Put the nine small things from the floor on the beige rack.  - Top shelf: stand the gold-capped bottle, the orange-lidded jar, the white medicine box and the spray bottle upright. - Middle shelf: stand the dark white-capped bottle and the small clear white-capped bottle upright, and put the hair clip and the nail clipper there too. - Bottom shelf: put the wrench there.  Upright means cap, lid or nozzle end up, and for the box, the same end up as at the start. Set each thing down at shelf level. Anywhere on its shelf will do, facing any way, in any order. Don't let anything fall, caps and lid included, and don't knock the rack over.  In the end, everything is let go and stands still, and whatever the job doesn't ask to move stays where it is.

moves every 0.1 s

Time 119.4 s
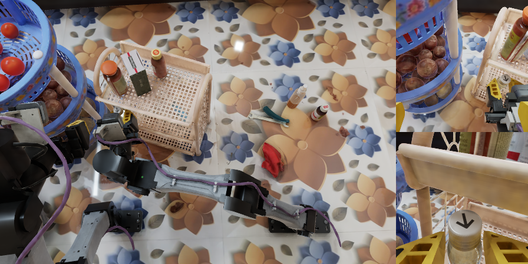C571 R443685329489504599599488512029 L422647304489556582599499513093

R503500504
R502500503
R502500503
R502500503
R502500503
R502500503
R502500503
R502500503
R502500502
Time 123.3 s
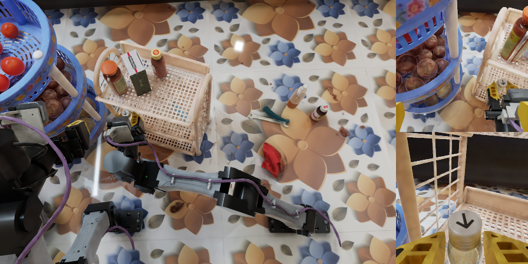C571 R445697332491503600599489510029 L422647304489556582599499513093

hold
hold
hold
R500501500500500500517
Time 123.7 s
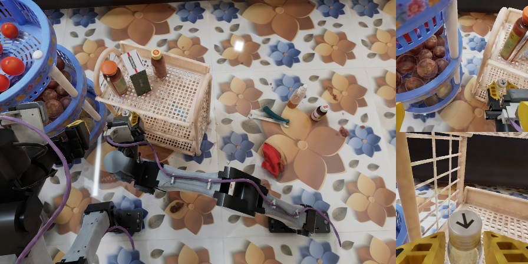C571 R445697332491503600599489510031 L422647304489556582599499513093

R500501500500500500517
R499501500500500500512
hold
hold
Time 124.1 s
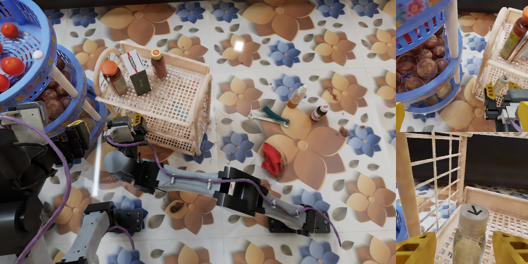C571 R445697332491503600599489510045 L422647304489556582599499513093

hold
R499500488500501500500
R498500476500502499500
R499497463
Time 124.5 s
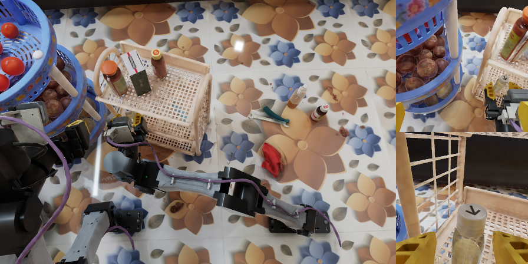C571 R445697331492503600599489509045 L422647304489556582599499513093

R501494453501501499500
R506493441498494498500
R515491437496489496500
R539479445491485496500
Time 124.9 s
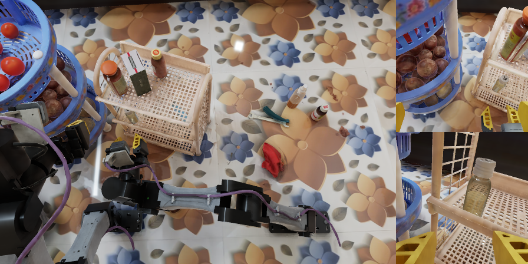C571 R446704314484508598596480517045 L422647304489556582599499513093

R557468454487482496500
R573470467484480494500
R580480474482478490500
R583496480481477486500
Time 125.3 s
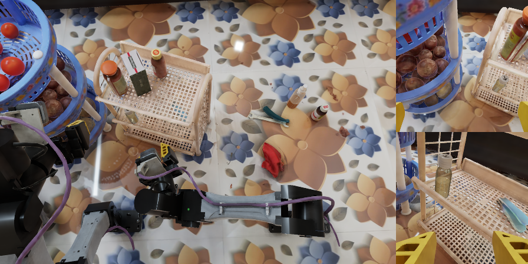C571 R469695303467523591589476539045 L422647304489556582599499513093

R584506483480475483500
R586510492480476483500
R587510497480477483500
R585511503480478483500
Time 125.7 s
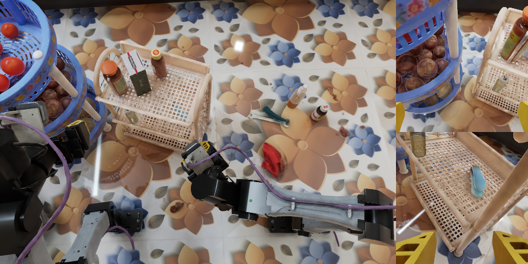C571 R498694304455545577577477559045 L422647304489556582599499513093

R584515505480477483500
R582520508480477483500
R579523507480476484500
R575523505482475488500
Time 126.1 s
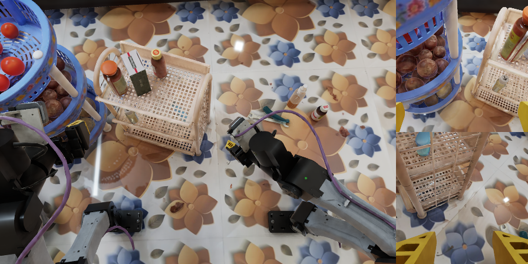C571 R529697316457564564571480568045 L422647304489556582599499513093

R571521503484474491500
R565514502487472497500
R559506504491470502500
R555500510495470506500
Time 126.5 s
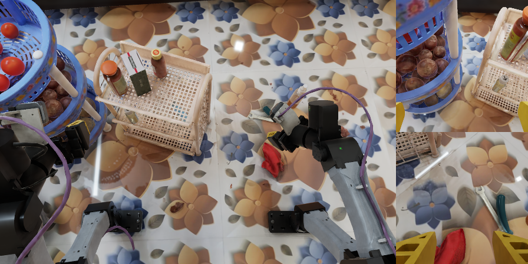C571 R559704324457577547565490575045 L422647304489556582599499513093

R553499513498471509500
R547505517501472511500
R543511521502474512500
R527521522503477511500
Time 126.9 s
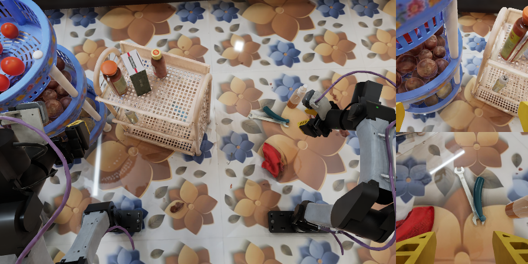C571 R582711335445576535553500585045 L422647304489556582599499513093

R515528523503482509500
R499527518504486507500
R493523517505490505500
R491513516506493504500
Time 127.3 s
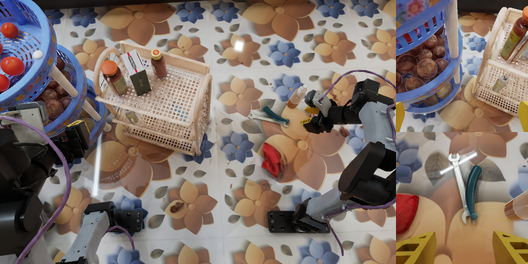C571 R587723340439574527545504589045 L422647304489556582599499513093

R490507514506495503500
R489502508505496504500
R488498504504496504500
R488497501503496504500
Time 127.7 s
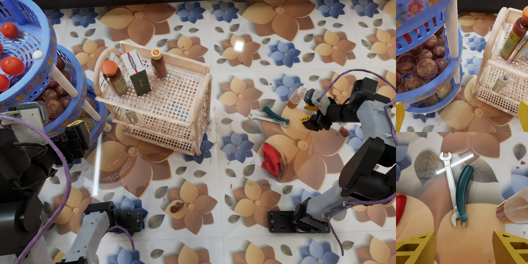C571 R587725343440574529544500590045 L422647304489556582599499513093

R487497499502496505500
R487497498501496505500
R487497498501496505500
R487497498501496505500
R487497498501496505500
R487497498501496505500
R487497498501496505500
R487497498501496505500
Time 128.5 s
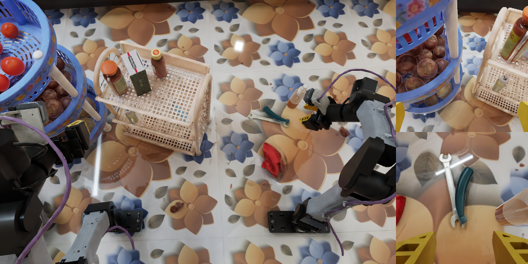C571 R586725344439573530543500590045 L422647304489556582599499513093

R489498498500497504500
R492499497500498503500
R496500497
R497500496
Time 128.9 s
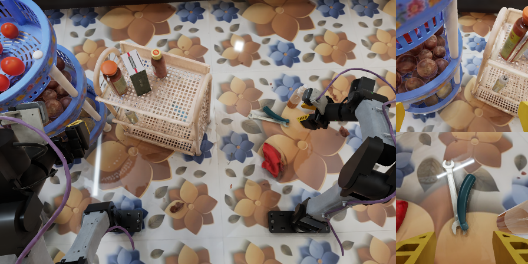C571 R585724344436571529541499591045 L422647304489556582599499513093

R498501496
R498501496
R498501496
R498501496
R498501496
R498501496
R498501496
R498501496
R499501497
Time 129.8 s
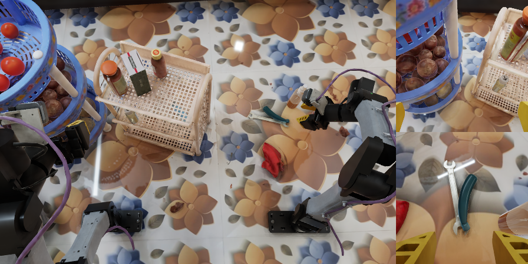C571 R584724344436571529541500591045 L422647304489556582599499513093

R499500498
R499499498
R499499498
R497506500
R494513501
R489527505
R487536511
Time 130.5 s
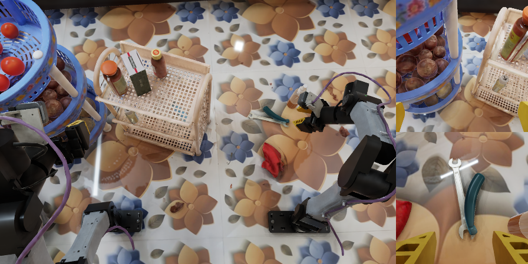C571 R581730342435571526539502592045 L422647304489556582599499513093

R488543515501501498500
R490543518502502497500
R494536519503503496500
R496530519503504496500
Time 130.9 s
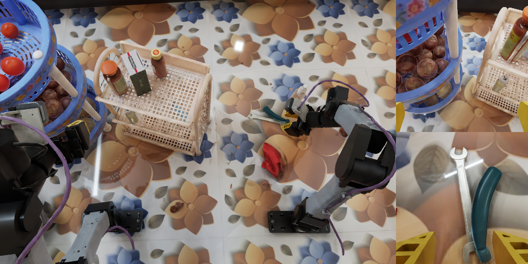C571 R575743343433571523537504593045 L422647304489556582599499513093

R499522517503504496500
R501518515503504496500
R504512512502504496500
R505507510501504496500
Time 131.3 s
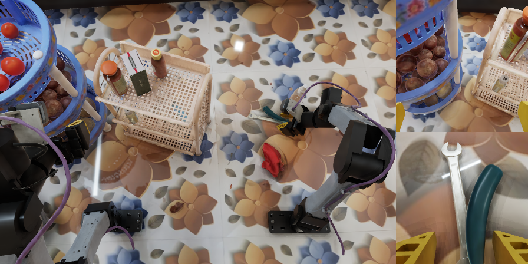C571 R574747346434571525537502593045 L422647304489556582599499513093

R505503508501504498500
R503502507501503499500
R503502506
R503502505
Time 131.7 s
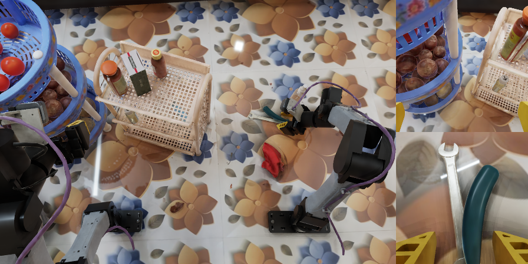C571 R574747346434571526538501593045 L422647304489556582599499513093

R503502505
R503502505
R503502505
R503502505
R503502505
R503502504
R502502503
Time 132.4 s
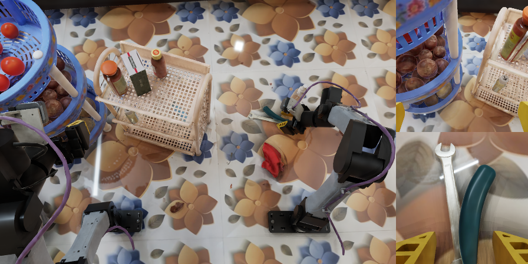C571 R574747347434570527539501592045 L422647304489556582599499513093

R502502502
R502502501
R501502500
hold
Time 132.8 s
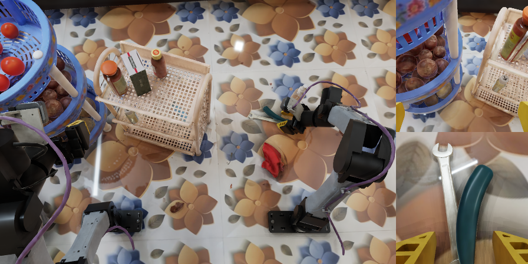C571 R574747348435570528540501592045 L422647304489556582599499513093

hold
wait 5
R501501499500500499495
R501500500500500499495
R501500500500500499490
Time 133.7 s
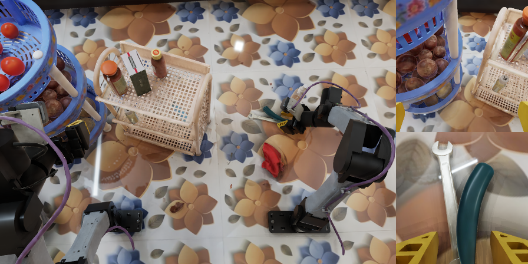C571 R574748347435571527540501592040 L422647304489556582599499513093

R501499500500500499490
R500499500500500500490
R500499500500500500490
R500499500500500500490
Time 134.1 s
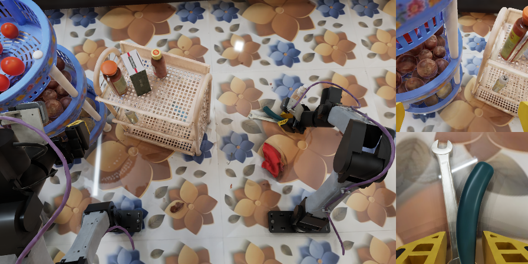C571 R575748347435571527540501592025 L422647304489556582599499513093

R500499500500500500490
R500499500500500500490
R500499500500500500490
R500499500500500500491
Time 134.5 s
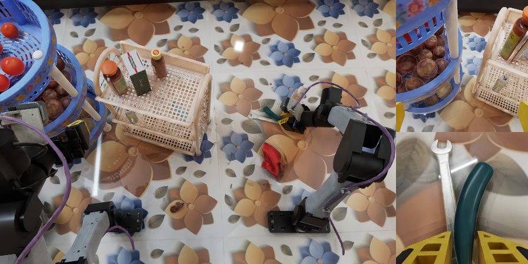C571 R575748347435571527540501592017 L422647304489556582599499513093

R500499500500500500495
R500499500500500500495
R500486501501500500495
R500474502501500500505
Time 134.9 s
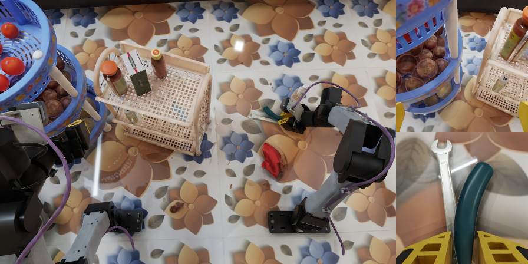C571 R575748347435571527540501592017 L422647304489556582599499513093

R497456497503499498500
R495438492505498496500
R482425480510496494500
R472423468513494493500
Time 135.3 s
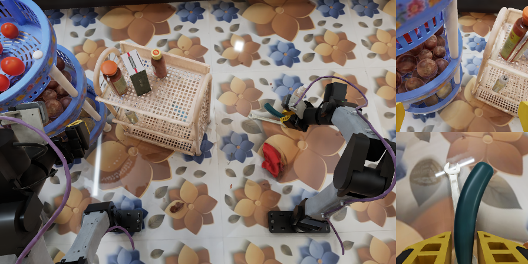C571 R572733345438572531537493592017 L422647304489556582599499513093

R460434452514491491500
R455450441513490490500
R453462437513490488500
R454468438515491486500
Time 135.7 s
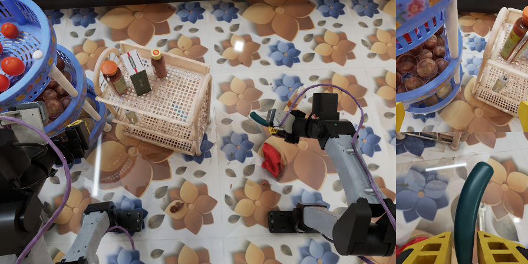C571 R554716327440572534521472594017 L422647304489556582599499513093

R454470441517493485500
R456472444518495485500
R458474452518499485500
R461476459519503486500
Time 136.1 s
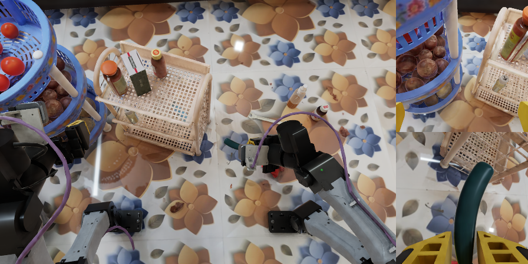C571 R533707304443574536495453588017 L422647304489556582599499513093

R461476468522507487500
R459469476526510490500
R450459488531515494500
R442454496534518498500
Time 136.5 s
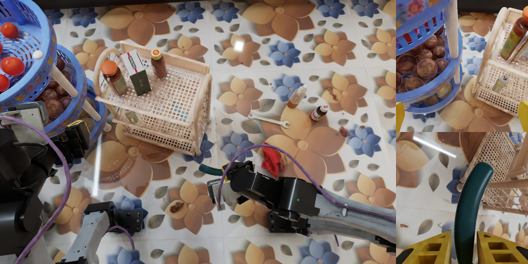C571 R514704287451574546478439576017 L422647304489556582599499513093

R435456506536524502500
R431457512537528505500
R428454522538532511500
R426453528539534514500
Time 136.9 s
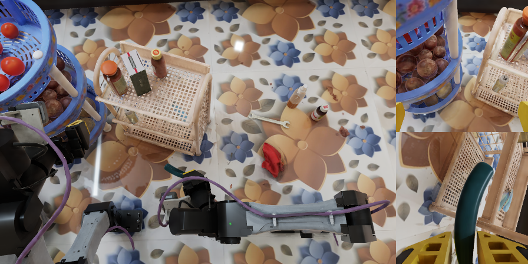C571 R488701286465558574484419556017 L422647304489556582599499513093

R438458532537533513500
R450462532535531510500
R470466528529525507500
R485469525524521504500
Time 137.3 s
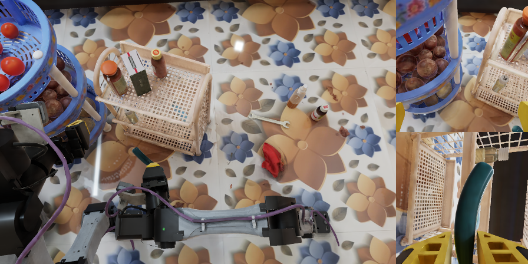C571 R466698292482534592503406535017 L422647304489556582599499513093

R499473523518517502500
R503476523515514501500
R509482525512512499500
R511485525510510498500
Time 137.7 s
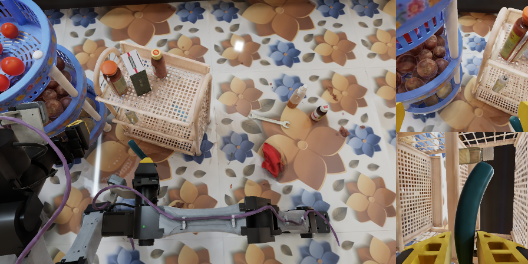C571 R463696296492527596508404528017 L422647304489556582599499513093

R511486520509508498500
R509485514508505498500
R507485511508504499500
R506485510508503499500
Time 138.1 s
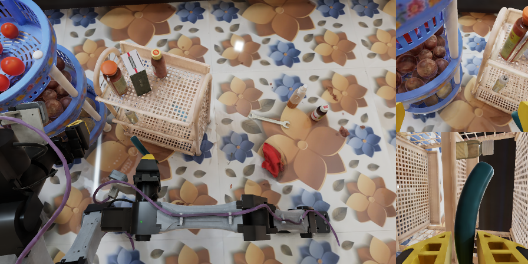C571 R464696298495526596508404526017 L422647304489556582599499513093

R506485510508503499500
R506485510508503499500
R506485510508503499500
R506486510508503499500
R506486510508503499500
R505487509507503499500
R505488508506503499500
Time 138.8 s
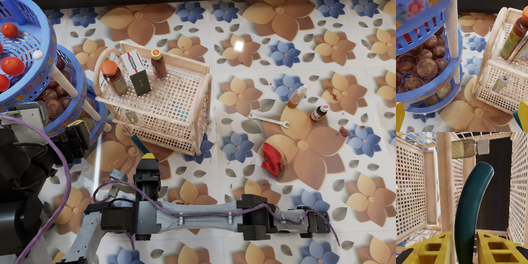C571 R464695298495524597507403524017 L422647304489556582599499513093

R505489507505503499500
R504489507505503500500
R503490507505502500500
R503492507505502499500
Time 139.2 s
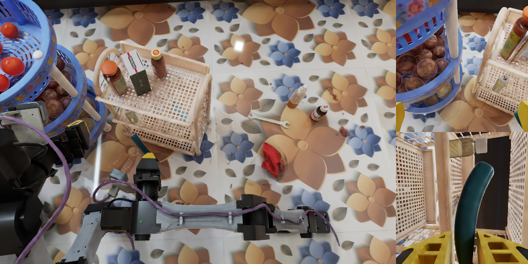C571 R465694298496524597508403524017 L422647304489556582599499513093

R503492507505502499500
R503492507505502499500
R503492507505502499500
R503492507505502499500
R503492507505502499500
R503493507505502499500
R502495505504501500500
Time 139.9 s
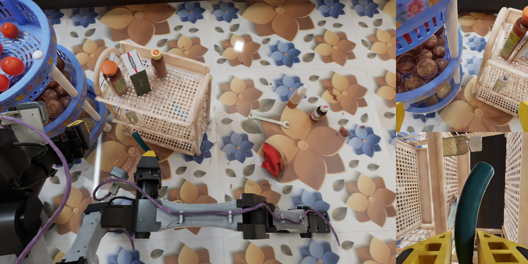C571 R465693300497521598508403521017 L422647304489556582599499513093

R501497502
hold
R500497500
R500497500
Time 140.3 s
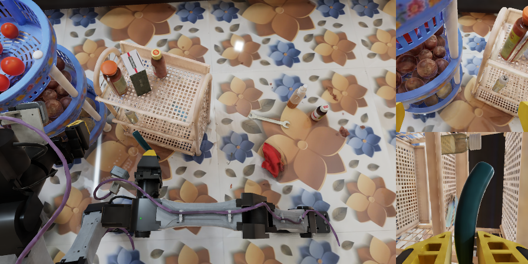C571 R466693300498520598506402520017 L422647304489556582599499513093

R500497500
R502497505500501501500
R504496511500503501500
R509496521500505499500
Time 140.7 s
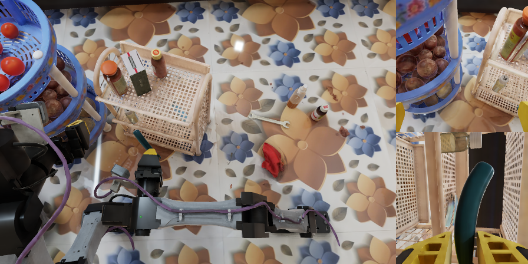C571 R466693302499520598506402520017 L422647304489556582599499513093

R512496529500507497500
R514498533500507495500
R515498532500507493500
R512498530500506495500
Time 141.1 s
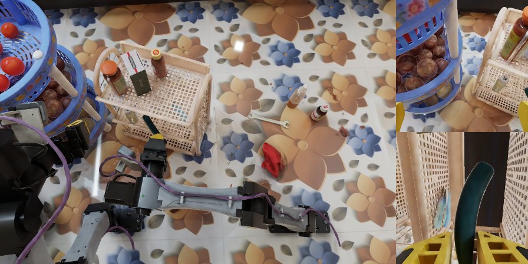C571 R471693313509520598505402519017 L422647304489556582599499513093

R508497529501506499500
R506500529500505500500
R505503531498505502500
R504508532495504503500
